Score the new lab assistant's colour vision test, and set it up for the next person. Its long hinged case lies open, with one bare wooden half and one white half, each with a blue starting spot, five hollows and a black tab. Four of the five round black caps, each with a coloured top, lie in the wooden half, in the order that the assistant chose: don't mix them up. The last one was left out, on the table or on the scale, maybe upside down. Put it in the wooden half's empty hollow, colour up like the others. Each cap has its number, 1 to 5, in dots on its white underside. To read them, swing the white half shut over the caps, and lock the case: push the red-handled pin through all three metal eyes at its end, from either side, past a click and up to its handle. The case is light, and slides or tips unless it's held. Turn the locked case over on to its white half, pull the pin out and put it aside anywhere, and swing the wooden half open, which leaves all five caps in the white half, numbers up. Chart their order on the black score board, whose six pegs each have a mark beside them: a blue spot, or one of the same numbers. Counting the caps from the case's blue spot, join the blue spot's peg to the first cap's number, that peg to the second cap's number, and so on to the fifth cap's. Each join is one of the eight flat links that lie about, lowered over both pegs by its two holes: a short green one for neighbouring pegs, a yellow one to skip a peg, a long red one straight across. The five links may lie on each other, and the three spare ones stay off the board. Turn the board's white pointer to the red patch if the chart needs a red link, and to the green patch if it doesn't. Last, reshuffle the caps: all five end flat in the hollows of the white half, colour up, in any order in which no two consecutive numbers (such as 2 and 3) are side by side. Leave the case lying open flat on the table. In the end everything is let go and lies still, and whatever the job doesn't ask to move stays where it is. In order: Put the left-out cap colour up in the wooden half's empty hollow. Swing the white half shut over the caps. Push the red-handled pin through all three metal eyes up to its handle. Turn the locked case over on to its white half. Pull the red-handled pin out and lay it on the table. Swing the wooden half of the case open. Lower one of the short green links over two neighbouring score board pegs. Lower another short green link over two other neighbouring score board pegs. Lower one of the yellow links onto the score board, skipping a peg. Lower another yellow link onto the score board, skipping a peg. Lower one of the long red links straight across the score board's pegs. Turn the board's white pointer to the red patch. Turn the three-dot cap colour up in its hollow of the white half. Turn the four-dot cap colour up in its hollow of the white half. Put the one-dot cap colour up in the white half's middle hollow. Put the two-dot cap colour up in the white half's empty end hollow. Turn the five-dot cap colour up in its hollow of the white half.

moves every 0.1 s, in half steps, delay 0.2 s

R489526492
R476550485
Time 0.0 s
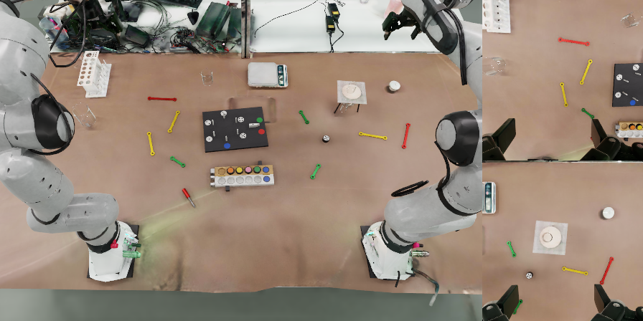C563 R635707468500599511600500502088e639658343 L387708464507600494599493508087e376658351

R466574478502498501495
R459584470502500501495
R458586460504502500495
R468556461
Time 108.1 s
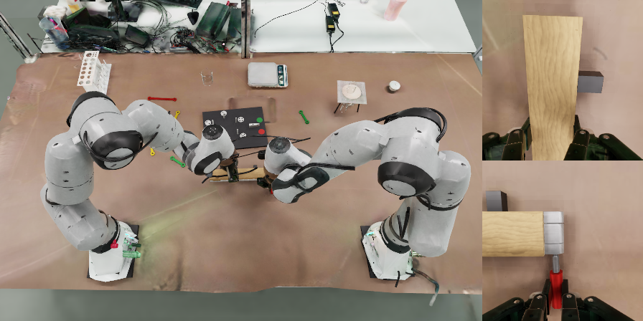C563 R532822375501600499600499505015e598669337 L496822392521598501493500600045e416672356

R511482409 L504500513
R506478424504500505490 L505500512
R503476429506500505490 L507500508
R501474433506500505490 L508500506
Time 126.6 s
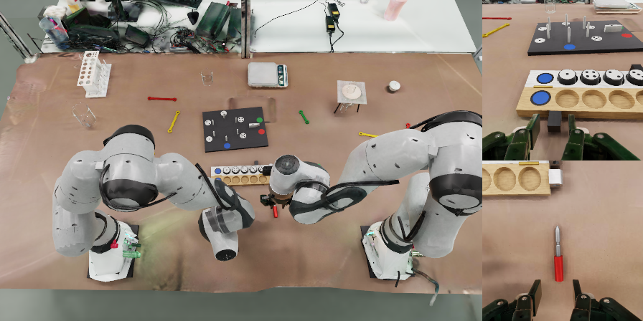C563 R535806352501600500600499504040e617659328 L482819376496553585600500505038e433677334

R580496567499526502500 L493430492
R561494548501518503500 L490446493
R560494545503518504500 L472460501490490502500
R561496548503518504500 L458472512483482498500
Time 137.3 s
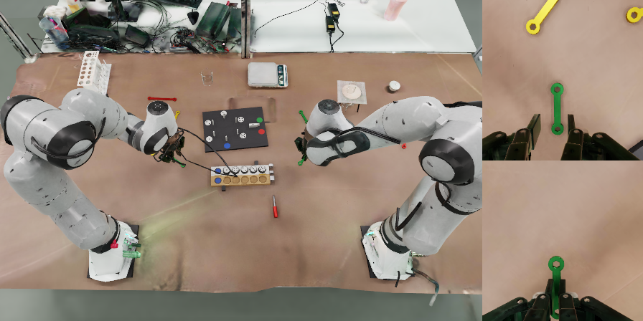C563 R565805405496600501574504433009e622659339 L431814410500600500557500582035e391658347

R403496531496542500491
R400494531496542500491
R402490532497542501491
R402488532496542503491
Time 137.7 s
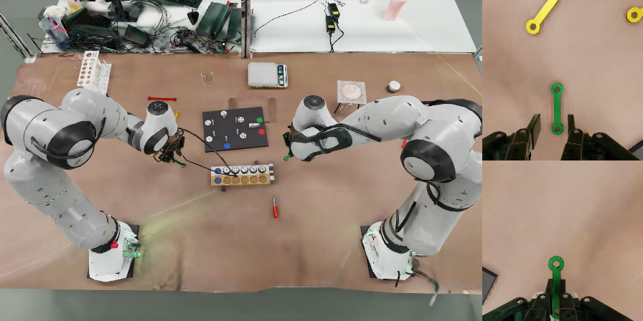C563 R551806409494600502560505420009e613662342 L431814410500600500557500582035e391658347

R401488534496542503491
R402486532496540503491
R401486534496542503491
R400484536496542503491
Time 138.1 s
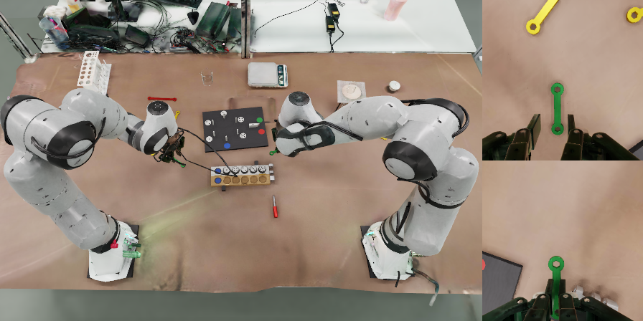C563 R538806415492600502543506410009e605667345 L431814410500600500557500582035e391658347

R400484536497542501491
R400484536497542501491
R399482538499542502491
R401482539499542502491
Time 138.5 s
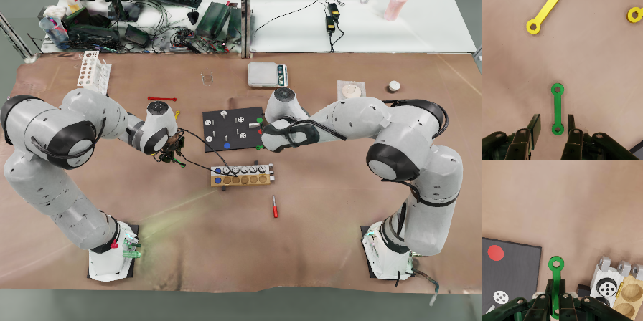C563 R524806420490599503526505403009e597672347 L431814410500600500557500582035e391658347

R401480539499542502491
R402478541499542502491
R403476544499542502491
R402476546499542502491
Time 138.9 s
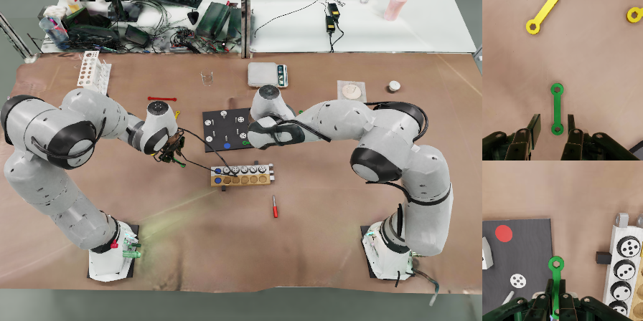C563 R510807424488599504507505400009e589679350 L431814410500600500557500582035e391658347

R400474545499542502491
R400474545501542503491
R400476545502542501491
R408478542502538501491
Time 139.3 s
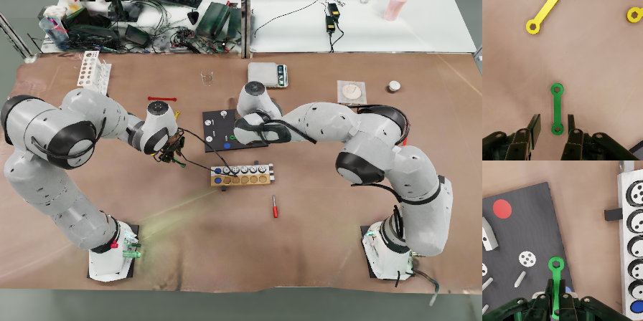C563 R497807429487599505488503401009e582687352 L431814410500600500557500582035e391658347

R416480540503534499491
R428478535503530499491
R445474528503524499491
R459480522503518499491e471542487
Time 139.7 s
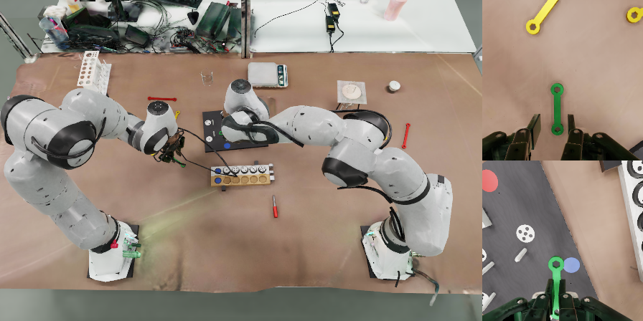C563 R485808434486599507471502404009e576697354 L431814410500600500557500582035e391658347

R471484516504514497491e473534482
R479486514504510497491
R479484509505508496491
R480482508504508497491
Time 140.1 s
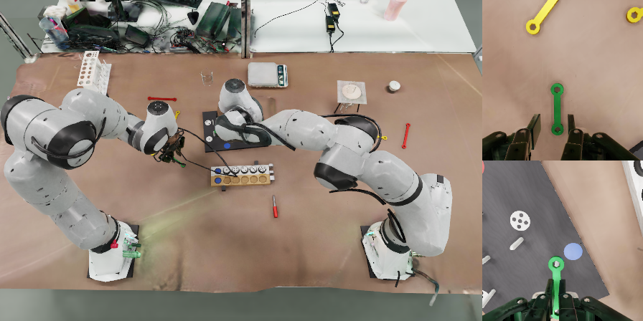C563 R480810437486599507464501407009e573704355 L431814410500600500557500582035e391658347

R482484509504508497491
R483490507504510497491e482524482
R483492507504510497491e481526481
R486492506505508498491
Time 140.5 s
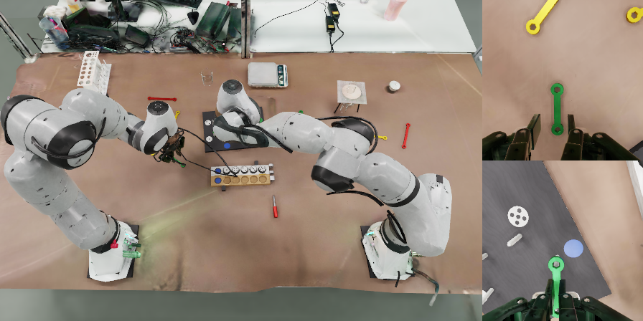C563 R479811437486599507463501407009e571706355 L431814410500600500557500582035e391658347

R487492504506504497491
R487490502504504497491
R489488503
R490488502
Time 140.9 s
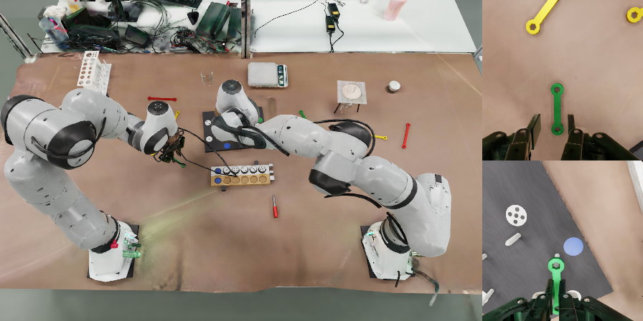C563 R478812438486599508461502408009e570708353 L431814410500600500557500582035e391658347

R492488503
R493488501
R493488501
R493488501
R493488501
R493488501
R493488501
R493488501
R493488501
R492480503506504497491
R490472506507506495491
R491472504507506495491
R491474504507506495491
R493472505506506497491
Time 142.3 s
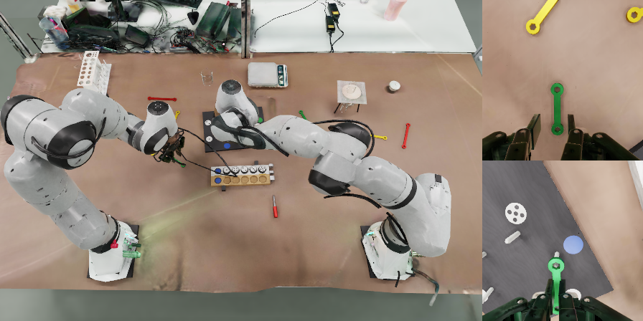C563 R477812438486599508461502408009e570709353 L431814410500600500557500582035e392658347

R495472504506506497491
R495482504506506497491
R495488504505506496491
R495492504505506496491
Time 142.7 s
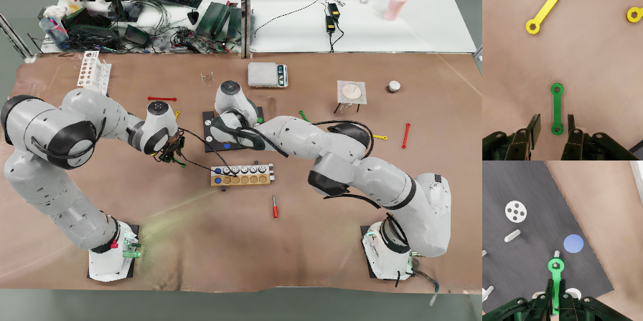C563 R477812438486599509461503408009e569709353 L431814410500600500557500582035e392658347

R495498504504506497491e485518481
R495500504504504497491e485520481
R495500502
R493494501
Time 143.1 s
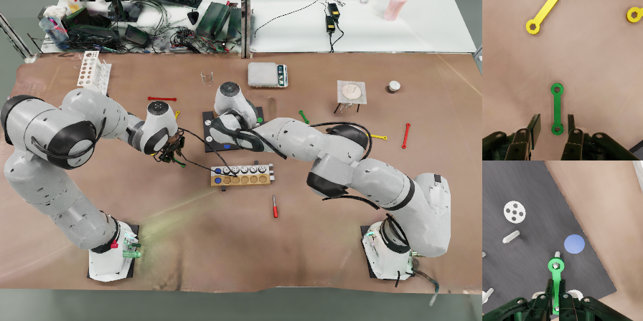C563 R477813439487599510460503409009e569711353 L431814410500600500557500582035e392658347

R495484502
R497476501
R497472501
R497470501e497494485
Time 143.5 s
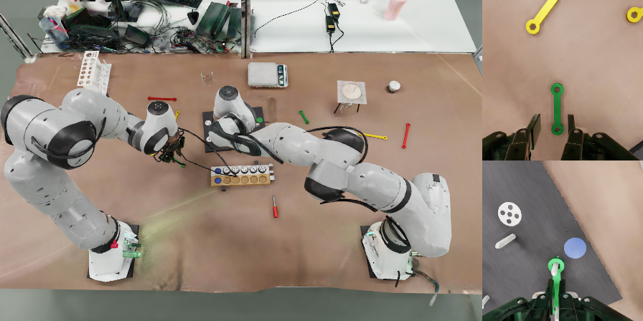C563 R477817439488599511459505409009e567714351 L431814410500600500557500582035e392658347

R497470501e497494485
R497472501
R497476501
R498484499
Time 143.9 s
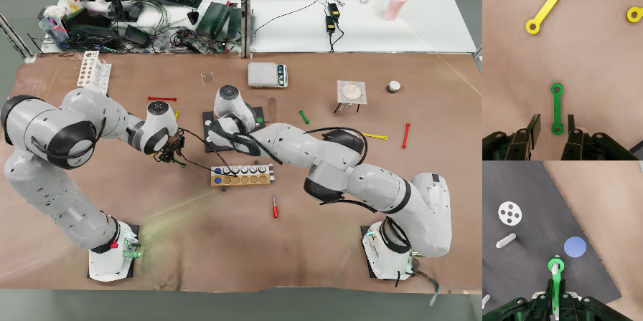C563 R477816439488599511458505409009e566714350 L431814410500600500557500582035e392658347

R498490499
R498494499
R498494499
R498496499
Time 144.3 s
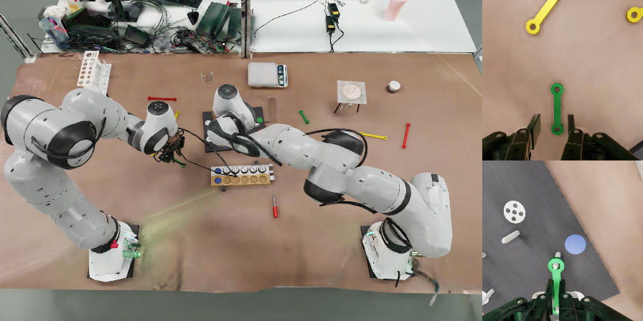C563 R477814439488599512459506409009e566714349 L431814410500600500557500582035e392658347

R498496499
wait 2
R499472497
R499448497
R502450496
R505462496
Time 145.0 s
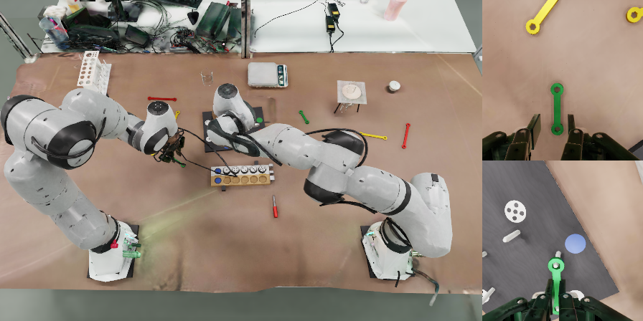C563 R476813439488599512459506409009e566713349 L431814410500600500557500582035e392658347

R510490494
R513514496
R513520496
R515520497
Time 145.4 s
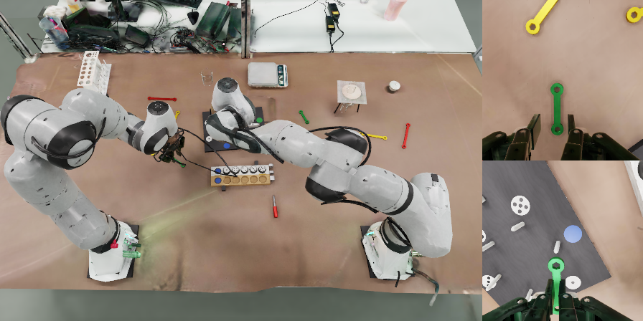C563 R475806439486598511459505409009e567711349 L431814410500600500557500582035e392658347

R513520498
R513520498
R513520498
R513520498
R513518498
R509512500
R504504500
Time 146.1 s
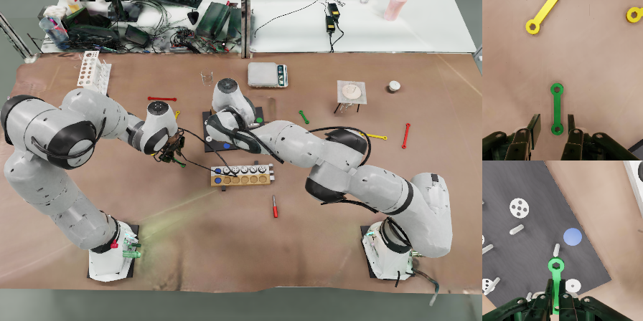C563 R476808438487599511459504409009e567711349 L431814410500600500557500582035e392658347

hold
R500496504
R500496504
R502496505
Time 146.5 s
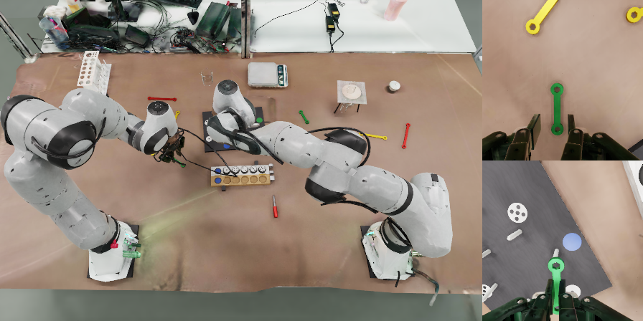C563 R476809438488599510459504409009e567711349 L431814410500600500557500582035e392658347

R503498504
hold
hold
hold
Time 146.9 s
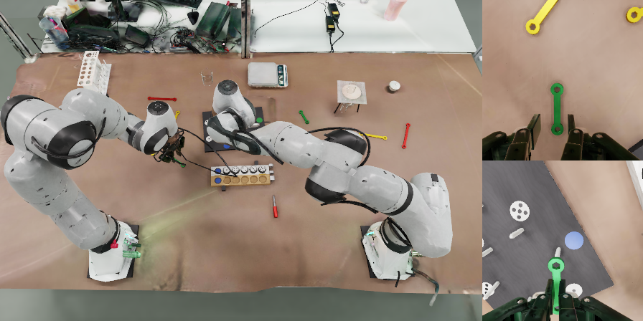C563 R476809439488599511459506409009e567711349 L431814410500600500557500582035e392658347

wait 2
R498506499
R498512499
R497516501
R496522503
R495524504
R495528506
R494524508e489530499
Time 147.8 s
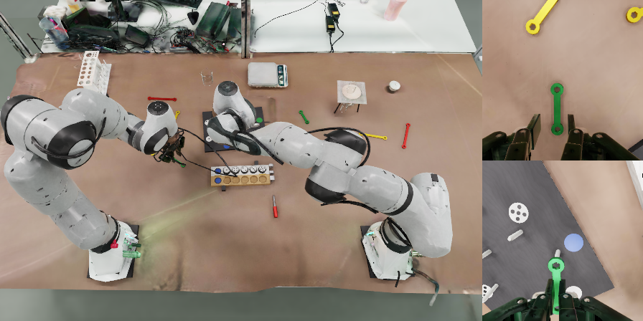C563 R477810438488599511459505409009e567711348 L431814410500600500557500582035e392658347

R494520508e490528497
R495516506
R494516503
R493514501
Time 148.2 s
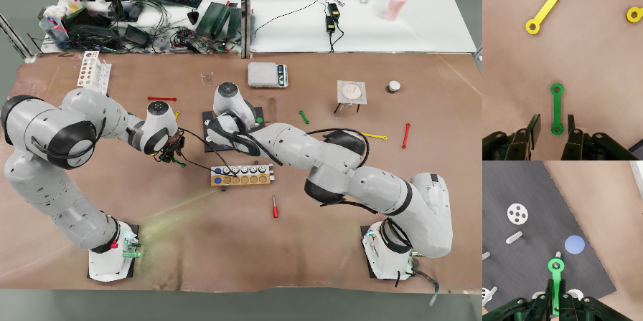C563 R477812438488599512459506409009e566712348 L431814410500600500557500582035e392658347

R493514501
R493514501
R493514501
R495514502
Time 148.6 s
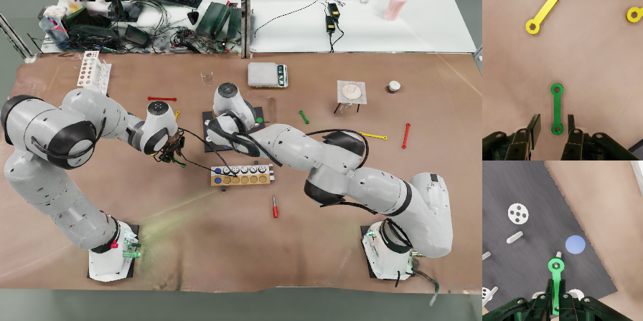C563 R477812439488599512459506409009e566713348 L431814410500600500557500582035e392658347

R495512502
R496510500
R497504501
R497496501
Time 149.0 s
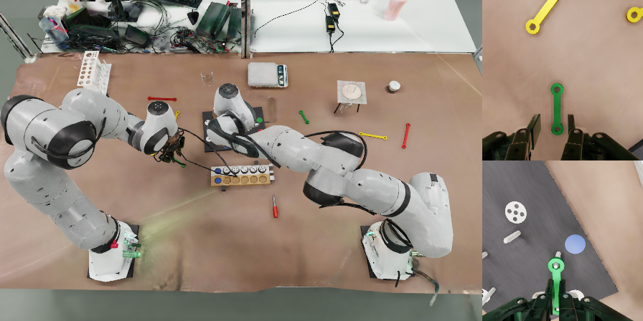C563 R477814439488599512459506409009e565714347 L431814410500600500557500582035e392658347

R497490501
R497488501
R497490501
R498494499
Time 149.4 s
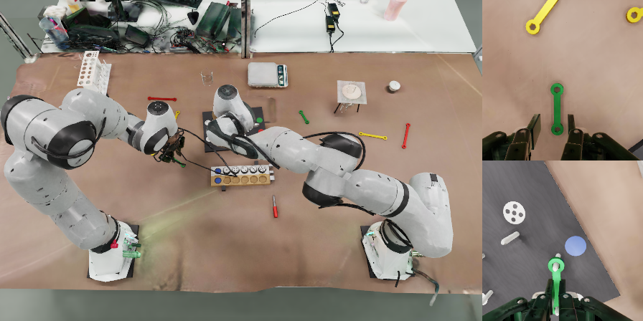C563 R477815439489599512459506409009e565715348 L431814410500600500557500582035e392658347

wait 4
R501472498
R502446496499502502491
R502448496
R502458496
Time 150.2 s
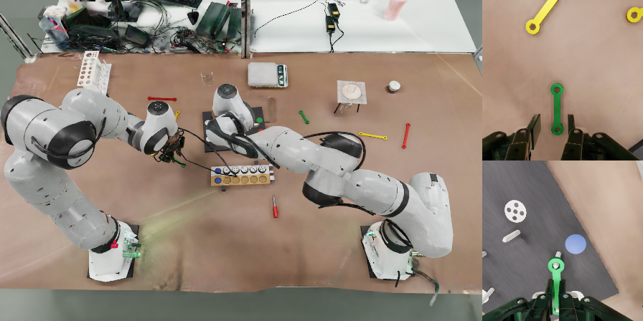C563 R476813439488599512459506409009e565715348 L431814410500600500557500582035e392658347

R505484494
R510508494
R512514495
R512514495
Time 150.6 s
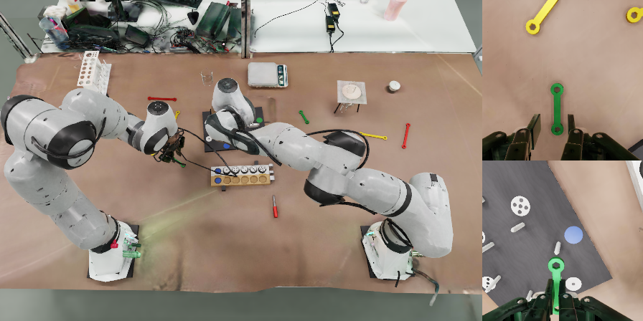C563 R475807439486598511459505409009e566712348 L431814410500600500557500582035e392658347

R512514495
R511514497
R511514497
R511514497
R511512497
R508508497
R504504500
hold
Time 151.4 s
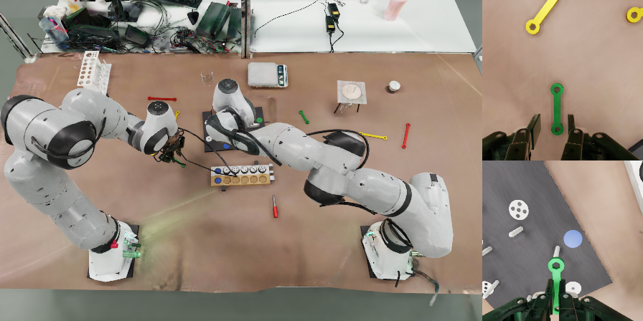C563 R476809438487599510459504409009e566712348 L431814410500600500557500582035e392658347

hold
R500496504
R500496504
R501498503
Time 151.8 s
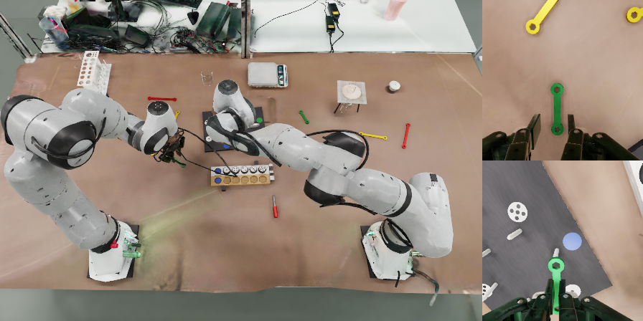C563 R476809438488599510459504409009e566712347 L431814410500600500557500582035e392658347

hold
hold
hold
hold
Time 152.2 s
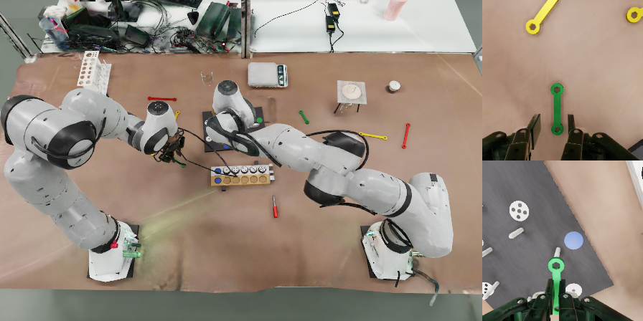C563 R476809438488599511459505409009e566712347 L431814410500600500557500582035e392658347

R499498502
R498498504
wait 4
R497508501
R497514501
R496518503
R496524503
R495528502
R494530503
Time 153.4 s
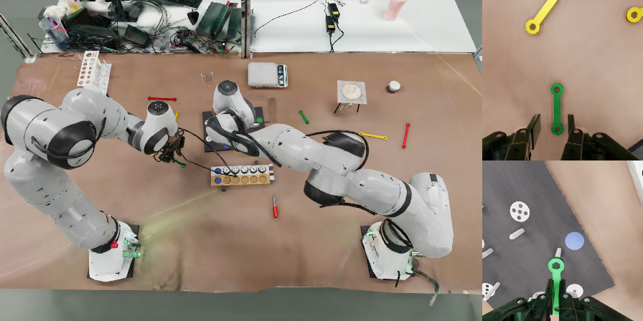C563 R477810439488599512458506409009e566712347 L431814410500600500557500582035e392658347

R492524503e491528500
R492518503e492526498
R493516501
R492516498
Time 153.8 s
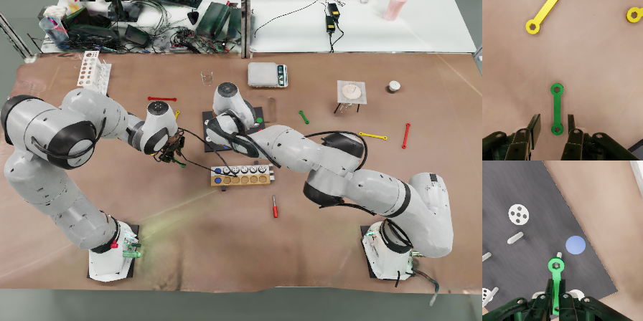C563 R477812439489599512458506409009e565713347 L431814410500600500557500582035e392658347

R492516498
R494516499
R494516499
R496514500
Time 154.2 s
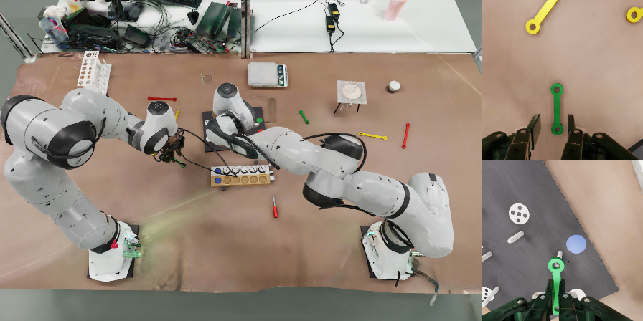C563 R477812439489599513458507410009e565714346 L431814410500600500557500582035e392658347

R496512500
R498508499
hold
R497494501
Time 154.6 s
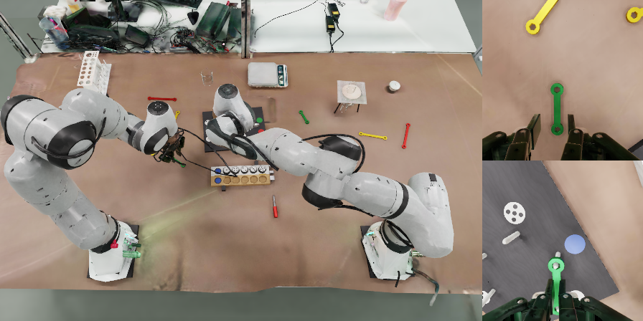C563 R477814439488599512458506410009e564716346 L431814410500600500557500582035e392658347

R497490501
R497490501
R498492499
R498494499
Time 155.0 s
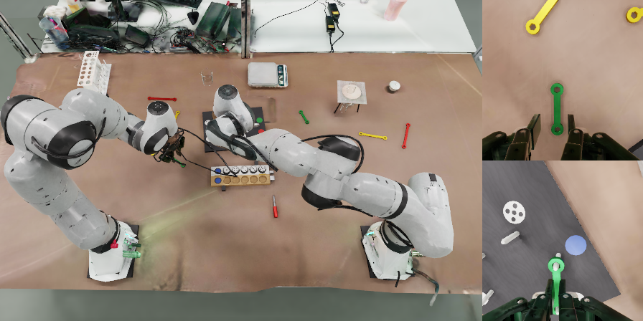C563 R476815439488599512459506409009e564717346 L431814410500600500557500582035e392658347

R498496499
R498496499
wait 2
R501472498
R501446498
R502448496
R503460495
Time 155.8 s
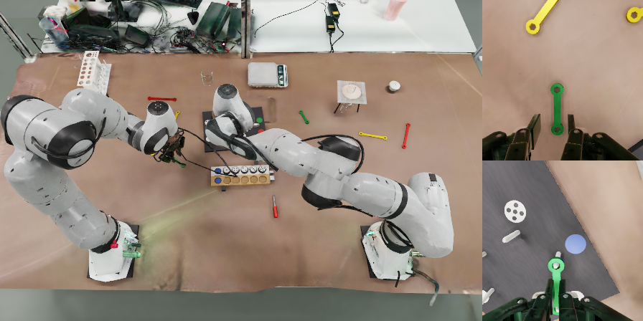C563 R476813439488599512459506409009e564716346 L431814410500600500557500582035e392658347

R507486490
R510508489
R512516490
R512514490
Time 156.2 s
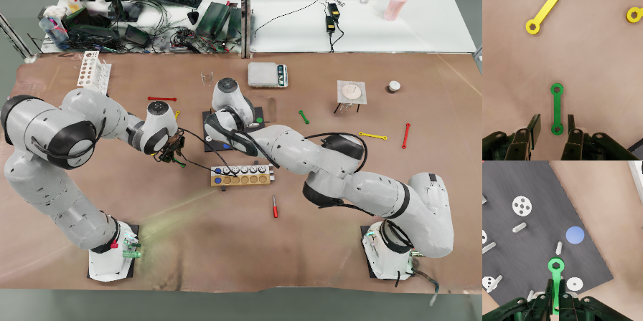C563 R475807440486598512458505409009e565714346 L431814410500600500557500582035e392658347

R511514492
R511514492
R511514492
R511514492
R510512494
R509508496
R505504498
hold
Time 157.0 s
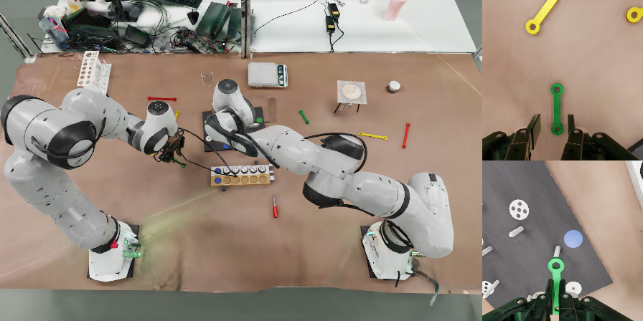C563 R476809439487599511458504409009e565714346 L431814410500600500557500582035e392658347

R501496503
R502496505
R502494505
R501496503
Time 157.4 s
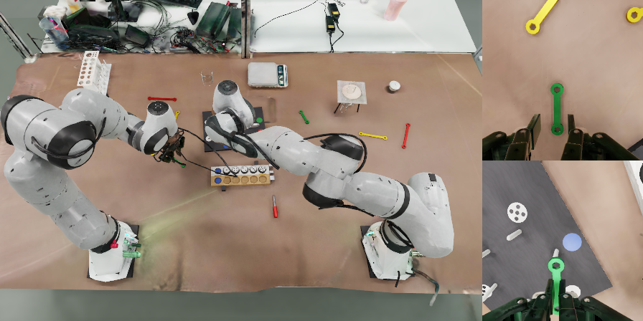C563 R476810438488599511459505409009e565714346 L431814410500600500557500582035e392658347

R502496501
hold
hold
R501496498
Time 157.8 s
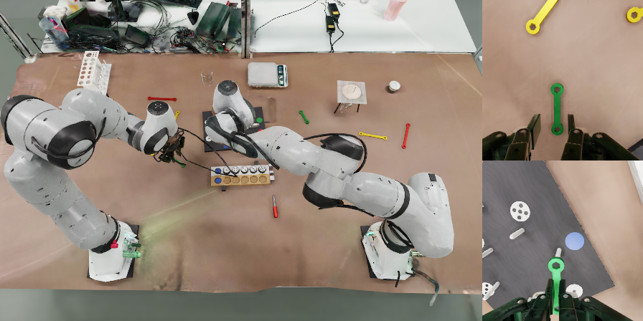C563 R476809439488599512459506409009e565714346 L431814410500600500557500582035e392658347

R501496498
R499506497
R498514499497502501491
R498518499
R495522502
R494524503
R492528507
R491526509
